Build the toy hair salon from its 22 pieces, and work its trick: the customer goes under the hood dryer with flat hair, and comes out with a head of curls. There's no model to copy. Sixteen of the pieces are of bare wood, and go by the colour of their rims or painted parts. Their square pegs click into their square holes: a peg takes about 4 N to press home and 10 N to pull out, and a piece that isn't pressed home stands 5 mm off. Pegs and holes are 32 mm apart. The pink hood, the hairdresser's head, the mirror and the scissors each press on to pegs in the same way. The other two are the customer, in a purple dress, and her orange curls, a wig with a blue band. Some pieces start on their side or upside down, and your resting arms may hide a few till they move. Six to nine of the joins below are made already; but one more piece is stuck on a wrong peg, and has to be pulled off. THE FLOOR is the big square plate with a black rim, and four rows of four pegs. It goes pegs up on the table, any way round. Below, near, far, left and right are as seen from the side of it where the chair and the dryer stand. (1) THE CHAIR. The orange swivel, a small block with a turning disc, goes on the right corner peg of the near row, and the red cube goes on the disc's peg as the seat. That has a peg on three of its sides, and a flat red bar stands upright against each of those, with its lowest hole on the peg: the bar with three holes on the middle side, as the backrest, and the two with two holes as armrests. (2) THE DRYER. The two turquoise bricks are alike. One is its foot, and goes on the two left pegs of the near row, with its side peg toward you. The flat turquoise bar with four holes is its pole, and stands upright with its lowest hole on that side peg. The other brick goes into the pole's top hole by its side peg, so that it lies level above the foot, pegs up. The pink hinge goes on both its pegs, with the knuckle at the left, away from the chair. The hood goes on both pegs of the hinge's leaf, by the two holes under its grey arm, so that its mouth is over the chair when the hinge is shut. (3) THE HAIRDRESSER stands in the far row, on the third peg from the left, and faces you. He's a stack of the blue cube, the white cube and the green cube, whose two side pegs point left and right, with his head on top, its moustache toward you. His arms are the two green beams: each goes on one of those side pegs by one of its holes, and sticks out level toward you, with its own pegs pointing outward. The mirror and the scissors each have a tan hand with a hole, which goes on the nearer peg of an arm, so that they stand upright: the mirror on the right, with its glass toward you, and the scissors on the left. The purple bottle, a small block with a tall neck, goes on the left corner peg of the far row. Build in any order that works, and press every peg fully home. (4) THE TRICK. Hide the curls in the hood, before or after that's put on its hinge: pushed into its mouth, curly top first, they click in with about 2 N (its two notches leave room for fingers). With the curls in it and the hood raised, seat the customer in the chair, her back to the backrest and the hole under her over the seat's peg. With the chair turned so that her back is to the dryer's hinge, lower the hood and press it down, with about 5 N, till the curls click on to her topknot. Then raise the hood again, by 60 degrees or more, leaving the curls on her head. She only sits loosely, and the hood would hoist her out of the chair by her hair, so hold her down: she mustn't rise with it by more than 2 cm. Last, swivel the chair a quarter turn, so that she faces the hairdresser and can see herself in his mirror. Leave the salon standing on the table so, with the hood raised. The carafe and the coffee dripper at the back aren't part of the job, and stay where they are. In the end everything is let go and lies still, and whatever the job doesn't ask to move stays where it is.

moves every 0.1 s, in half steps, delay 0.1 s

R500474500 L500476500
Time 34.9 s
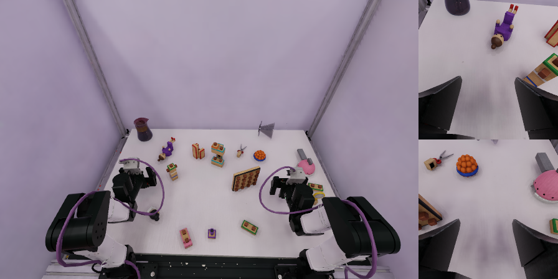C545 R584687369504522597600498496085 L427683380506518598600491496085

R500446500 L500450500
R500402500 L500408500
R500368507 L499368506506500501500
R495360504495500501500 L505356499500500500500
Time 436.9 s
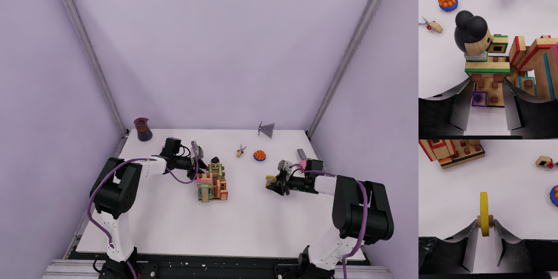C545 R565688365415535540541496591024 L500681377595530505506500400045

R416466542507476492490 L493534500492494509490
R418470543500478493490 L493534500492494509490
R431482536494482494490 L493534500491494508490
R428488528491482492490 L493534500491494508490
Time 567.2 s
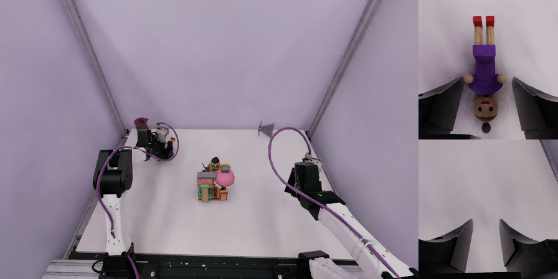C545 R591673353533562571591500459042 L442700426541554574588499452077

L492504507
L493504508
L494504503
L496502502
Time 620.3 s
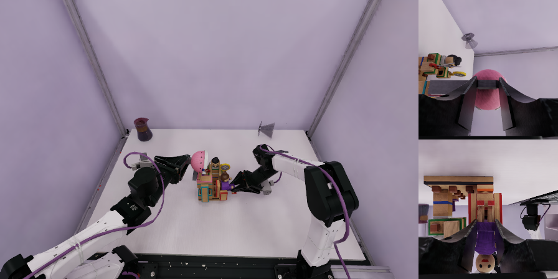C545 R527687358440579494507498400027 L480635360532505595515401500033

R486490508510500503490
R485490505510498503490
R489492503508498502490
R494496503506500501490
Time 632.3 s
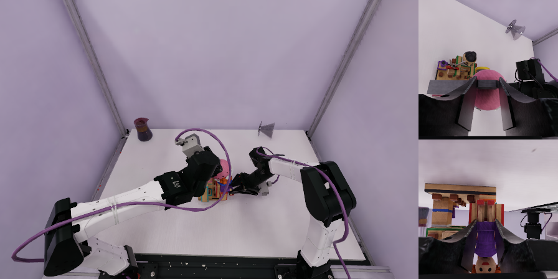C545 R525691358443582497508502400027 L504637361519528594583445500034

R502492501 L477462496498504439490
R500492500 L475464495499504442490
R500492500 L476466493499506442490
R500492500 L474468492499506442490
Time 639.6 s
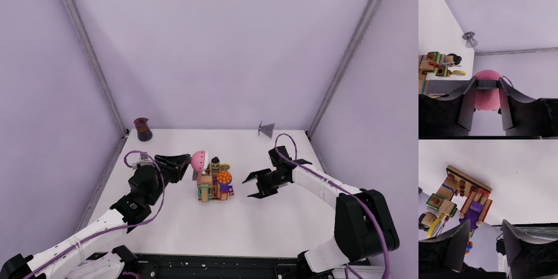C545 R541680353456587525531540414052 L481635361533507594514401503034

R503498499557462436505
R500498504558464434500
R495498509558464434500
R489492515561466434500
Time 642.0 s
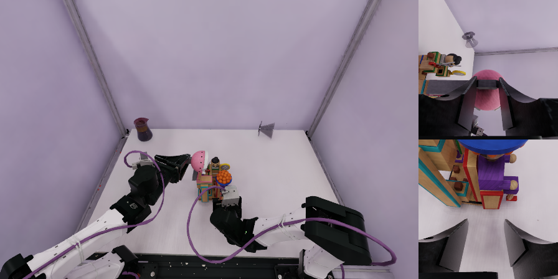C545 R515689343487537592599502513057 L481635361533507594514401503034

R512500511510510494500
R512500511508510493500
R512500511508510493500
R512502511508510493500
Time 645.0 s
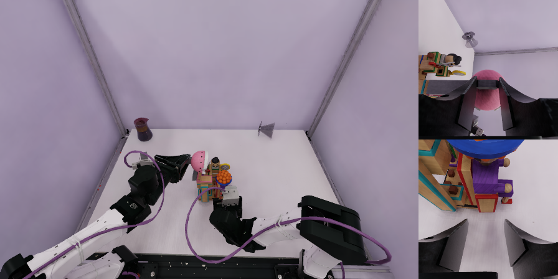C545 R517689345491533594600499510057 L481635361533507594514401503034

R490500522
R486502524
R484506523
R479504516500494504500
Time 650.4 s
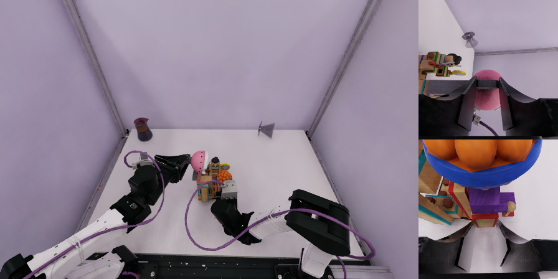C545 R517691352492533594600498509031 L481635361533507594514401503034

R499496502
R499496502
R499496502
R499496502
R499496502
R499496502
R499496502
R499496502
R499496502
R499496502
R501496503
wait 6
R488500497500486500490
R476502493499470497490
R483512490496460495490
R493522484492456493490
R497524482491456495490
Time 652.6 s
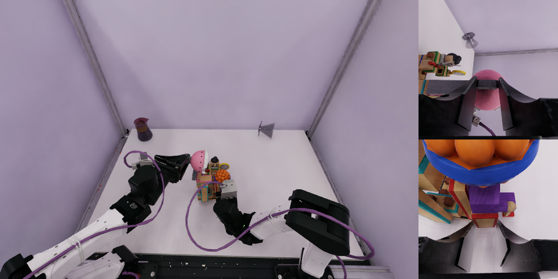C545 R516691353486532594599496516031 L480635361532507594514401503034

R500526479490456494490
R501528478489456491490
R501528475489456491490
R501530475487456490490
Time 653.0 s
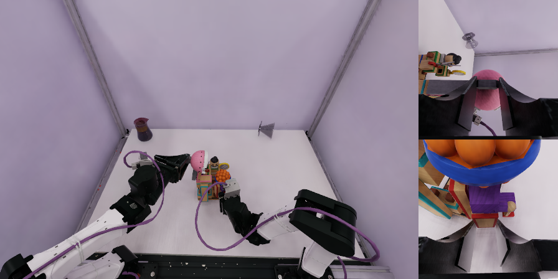C545 R517691353473532591596497529031 L480635361532507595514401503034

R503532474487458490490
R503534471487458490490
R504536470487458490490
R504536470487460490490
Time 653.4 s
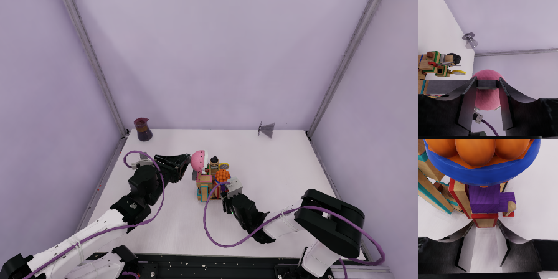C545 R518691354461533586591497542031 L480635361532507595514401503034

R505538468485460489490
R505538468485460489490
R506540466485462489490
R507540465484462491490
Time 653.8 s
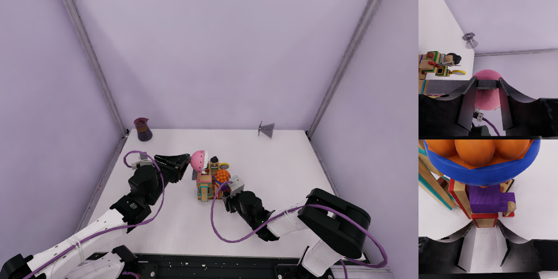C545 R518691354450533580585497553031 L480635361532507595514401503034

R507542465484462491490
R506542462484462491490
R506542462484462491490
R506542462484464491490
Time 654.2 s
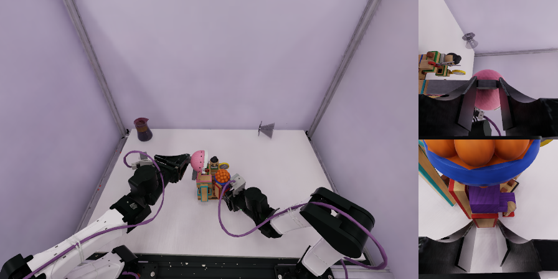C545 R518691355441533574577497563031 L480635361532507595514401503034

R507542460484464491490
R507542460483464490490
R507542460482462492490
R505542459482462492490
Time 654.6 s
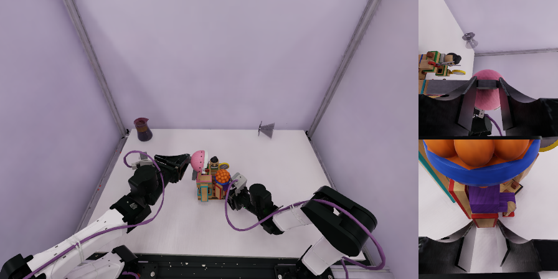C545 R519691355433533566570498572031 L480635361532507594514401503034

R505542459482462492490
R504542461482462492490
R504542461482462492490
R504540461482462492490
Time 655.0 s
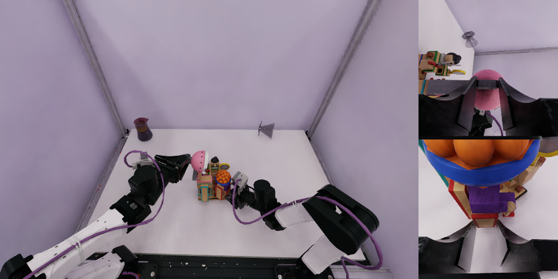C545 R520691355425533557560498580031 L481635361533507594514401503034

R504540461482462492490
R504540461482462492490
R505542459481460493490
R505542459481460493490
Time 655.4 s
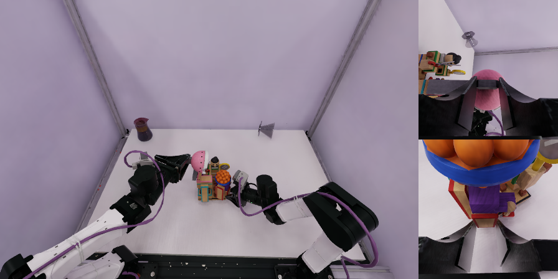C545 R520691355418533547549497587031 L481635361533507594514401503034

R506540457479458493490
R506540457479460493490
R507540460479460493490
R509538461481462493490
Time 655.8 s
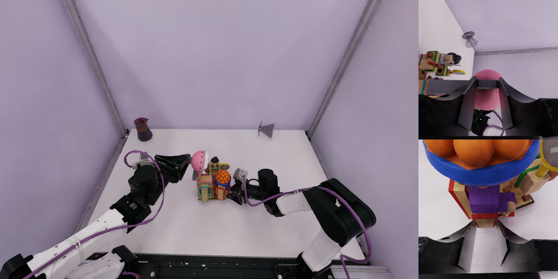C545 R520691356412533535536497593031 L481635361533507594514401503034

R509538464481464493490
R508534466482466494490
R508530470482468494490
R507528472484470495490
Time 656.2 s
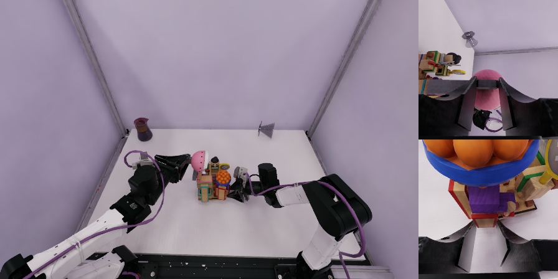C545 R521690357408533522522497597031 L481635361533507594514401503034

R506526473487472495490
R506522473489474496490
R505520475489476496490
R504514481489478498490
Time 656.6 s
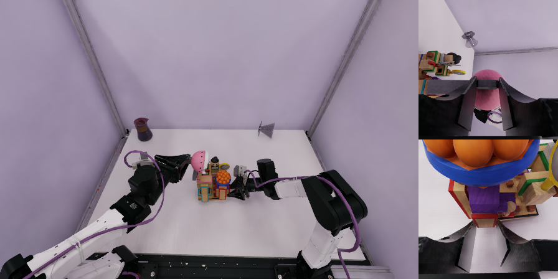C545 R521690357407534511511497599031 L481635361533507594514401503034

R503510488491480499490
R501506491493484500490
R501502494495488501490
R501502491495492501490
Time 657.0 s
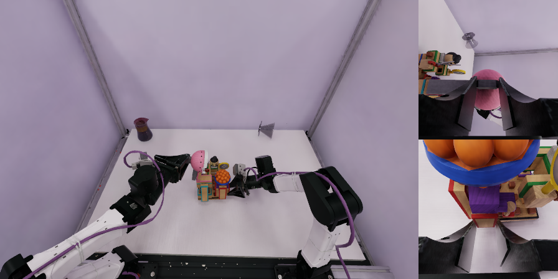C545 R520690359406534504504497600031 L480635361532507594514401503034

R502502489495494501490
R503502488495494501490
R503502488494496503490
R503502488494496503490
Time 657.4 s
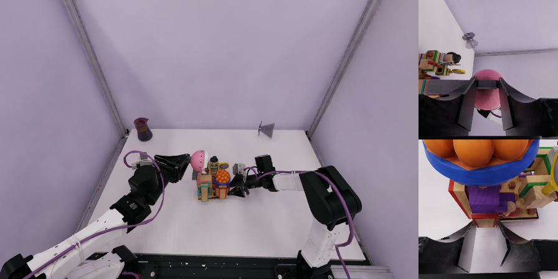C545 R520690359406534504502497600031 L480635361532507594514401503034

R503502488494496503490
R503502488494496503490
R503502488494496503490
R503502488494496503490
R503502488494496503490
R502502489494496503490
R502502489495496501490
R502502489493496500490
R502502489493498500490
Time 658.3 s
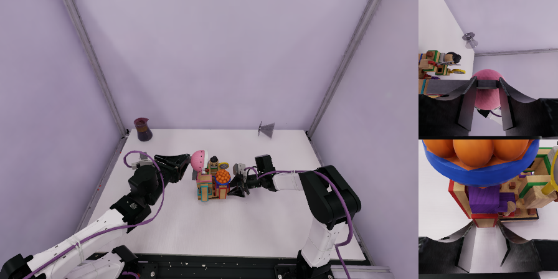C545 R520690359406534503502497600031 L480635361532507594514401503034

R502502489493498500490
R502502489495498501490
R502502489495498501490
R502502489495498501490
R502502489495498501490
R502502489493498500490
R502502489493498500490
R502502489495498501490
R502502489495498501490
R502502489493498500490
R500502488494498499490
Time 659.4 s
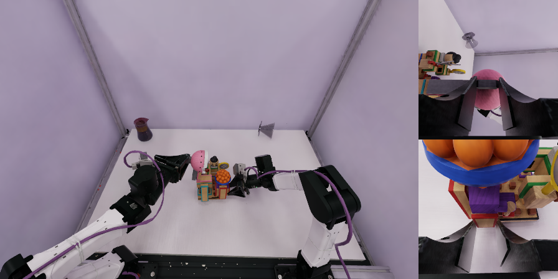C545 R521690359406533502501497600031 L480635361532507594514401503034

R500500493496500500540 L500498500500500500540
R500500496497500501540 L500498500500498500540
R500500496497500501538 L500498500500498500540
R499500495 L495498501500496500510
R509502484496496500500 L488504497499494502505
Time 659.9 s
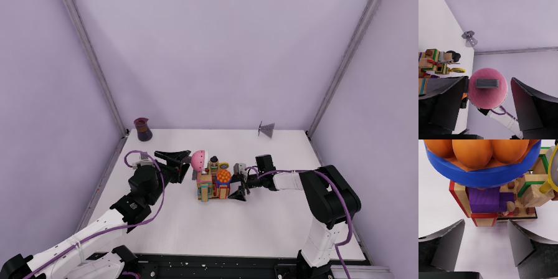C545 R521690359406533503502496600070 L481635361533507594514401503074

R521502475494494499500 L483510490496494502500
R533498475492494498500 L477514480496494502500
R540490475489494498500 L474522473495494504500
R537478475491496499500 L473538471492494507500
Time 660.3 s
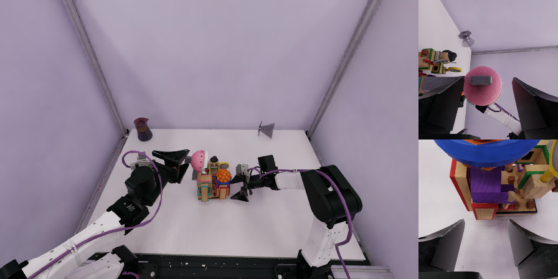C545 R525692359406535503502496600070 L480632359534504594512401500077

R535468476492496502500 L473552471488492509500
R530462471494494503500 L472558472487492511500
R528458472494494503500 L469558473487490511500
R525456473495494504500 L467554477488490509500
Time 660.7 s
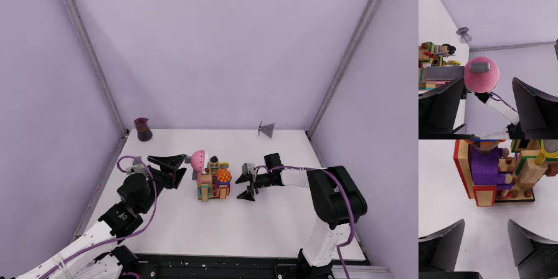C545 R531690359407536503502497600070 L478632353536503593511401499077

R522456469493494505500 L469552478490490510500
R513464469493494505500 L475550488490490510500
R509464473493496505500 L478550494490490510500
R508466474494496506500 L481548501490490510500
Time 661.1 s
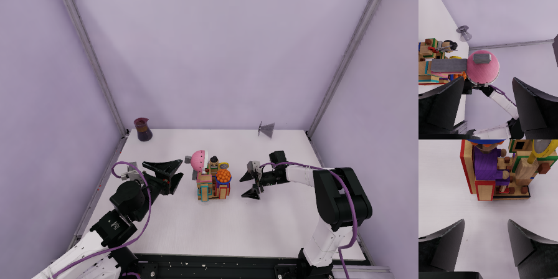C545 R535687359407536503501496600070 L475632348536502593510401498077

R509464480494498506500 L483548502490490510500
R509462484497498505500 L483544502490490510500
R506464485497500505500 L485542503491490508500
R504464486497500505500 L487542506490490510500
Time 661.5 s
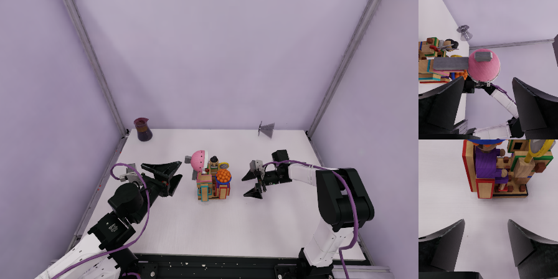C545 R538685359407536503501495600070 L475632347537502593510401498077

R503466488496500507500 L486544508490488510500
R501470487494498506500 L487544511490488510500
R497474485494498506500 L487542511490488510500
R495478481493498505500 L487542511491490508500
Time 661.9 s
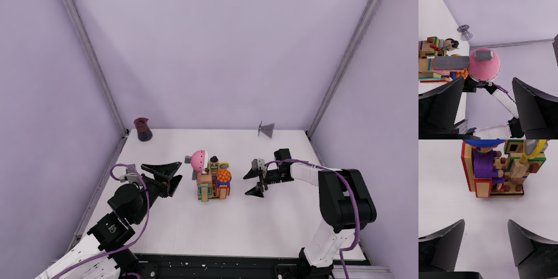C545 R539683360407535505502493600070 L475632346536502593510401498077

R494482478493498505500 L487542511491490508500
R494482478493498505500 L487542511491490508500
R494482478493498505500 L488540509491490508500
R494482478493498505500 L488540509491490508500
R494482478493498505500 L488540509491490508500
R493484480493498505500 L488540509491490508500
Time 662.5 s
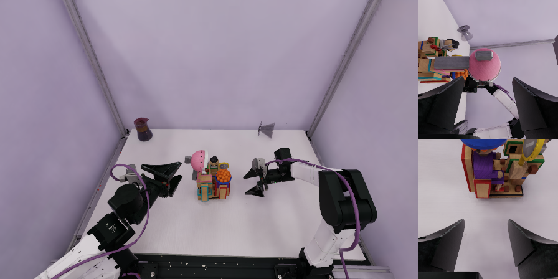C545 R539682360406535504502493600070 L475633346536502593511401498077

R496490484494498503500 L488540509491490508500
R495498488495498501500 L488536509491492508500
R498502492 L491530508492492507500
R497502494 L492528507492494507500
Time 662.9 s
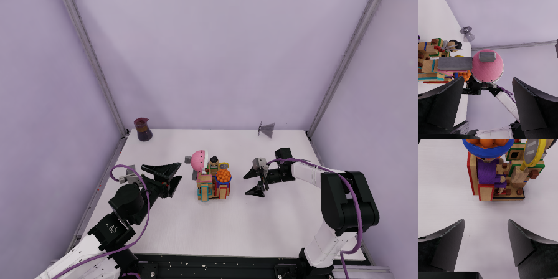C545 R539680358406533503502495600070 L474634347535504594512401499077

R498502496 L494528506494494506500
R498502496 L492526507494494506500
R498502496 L494524506494494506500
R498502496 L492524507494494506500
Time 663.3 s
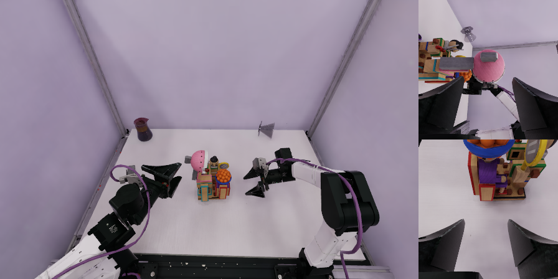C545 R539680358406533503502496600070 L474635347534504594512401500077

R498502496 L494524506494494506500
R498502496 L492524507494494506500
L494524506494494506500
R498502496 L492524507494494506500
L492524507494494506500
L492524507494494506500
L494524506494494506500
L494524506494494506500
L494524506494494506500
L492524507494494506500
L492524507494494506500
L492524507494494506500
L494524506494494506500
L494524506494496506500
L494522506494496506500
L494522506495496504500
L496520502495496504500
L496520502495496504500
L496520502495496504500
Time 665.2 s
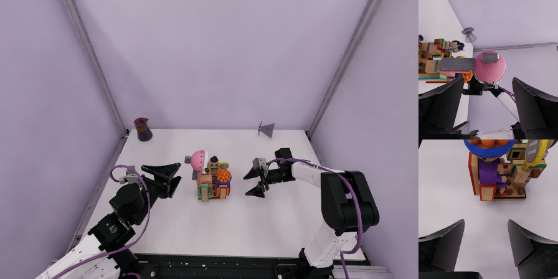C545 R539680358406533503502496600070 L474635347534505594512401501077

L494520506495496504500
L494520506495496504500
L495520504495496504500
L498520503495498504500
L498520503495498504500
L495520504495496504500
L498520503495496504500
L498520503495496504500
L495520504495496504500
L495518504495496504500
L495518504495496504500
L495520504495496504500
L495518504495496504500
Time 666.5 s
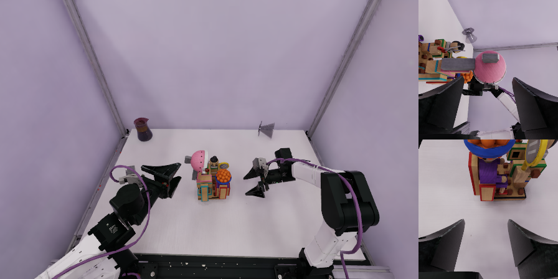C545 R539680358406533503502496600070 L474635347533505594512401501077

L495518504495496504500
L495520504495496504500
L495518504495496504500
L494518506495496504500
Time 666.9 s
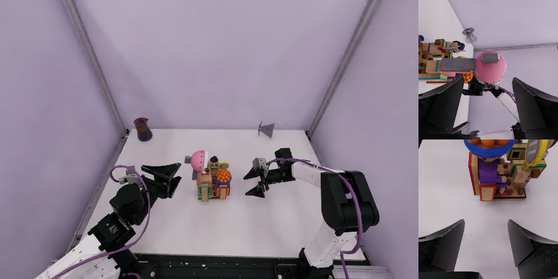C545 R539680358406533503502496600070 L474635347533505594513401501077

L495518504495496504500
L495518504495496504500
L498518503495498504500
L495518504495496504500
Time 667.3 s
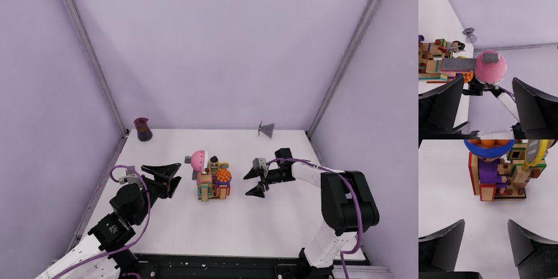C545 R539680358406533503502496600070 L474635347533505594513401501077

done
